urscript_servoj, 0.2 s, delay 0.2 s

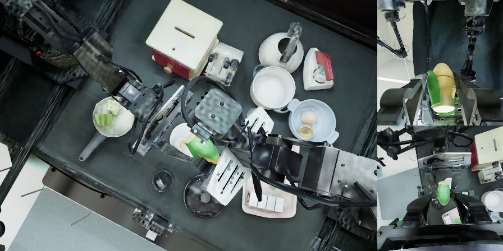R joints 10 -1 3 1 52 23, -90 -6 279, -12 56 -82, 96 -15 -24, 49. L joints -12 1 47 -1 -49 0, -96 -4 238, -20 -98 2, 98 -20 -1, 40. Camera -114 17 717, 10 5 -99, 46 -89 0
servoj([0.1667, -0.0250, 0.0534, 0.0210, 0.9112, 0.4038]) # right
rq_move(45) # right
servoj([-0.2079, 0.0205, 0.8176, -0.0129, -0.8576, -0.0025]) # left
rq_move(85) # left

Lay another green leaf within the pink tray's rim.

servoj([0.1560, -0.0248, 0.0816, 0.0249, 0.8925, 0.3942]) # right
rq_move(50) # right
servoj([-0.2079, 0.0216, 0.8176, -0.0129, -0.8571, -0.0032]) # left
rq_move(255) # left
